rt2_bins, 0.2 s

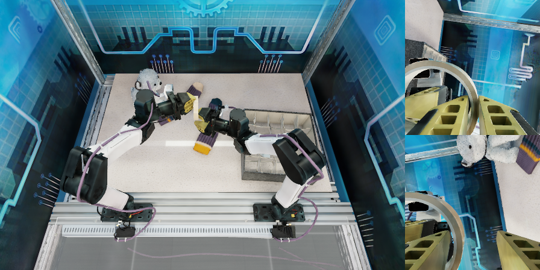R 337 25 200, 41 91 -8, -18 -1 -98, 48. L 354 37 295, 42 -91 -5, 13 0 99, 9. Camera -174 3 956, 50 0 -87, 0 -100 0

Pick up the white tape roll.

0 127 129 129 127 127 128 122 128 127 128 128 128 128 255
